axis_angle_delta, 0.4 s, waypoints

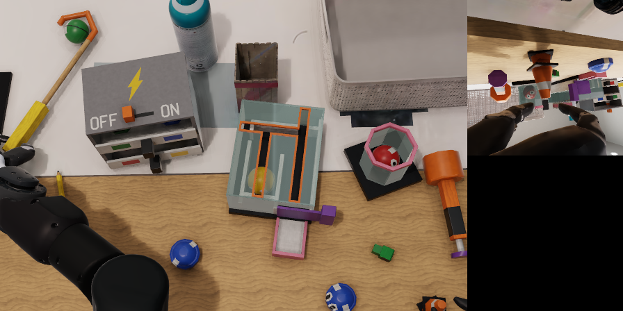R 304 -236 69, 78 42 -46, -42 90 11, 30, tips -17 93 167, -16 146 178, -33 104 137, -39 104 115, -53 104 115. L 568 418 33, 73 -34 -59, 43 90 1, 19, tips 42 110 147, 41 158 145, 50 117 107, 63 116 91, 86 113 82. Camera 192 -1 876, 38 6 -92, 2 -100 -6

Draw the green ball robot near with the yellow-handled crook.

right rotation: 0.26 -0.93 0.27 0.1; gripper: 3.6; thumb: 0.0 0.1 0.0; index: 0.0 0.0 0.0
left position: -2.9 0.3 0.5; rotation: -0.60 0.58 0.55 0.8; gripper: 0.0; thumb: 0.0 0.0 0.0; index: 0.0 0.0 0.0
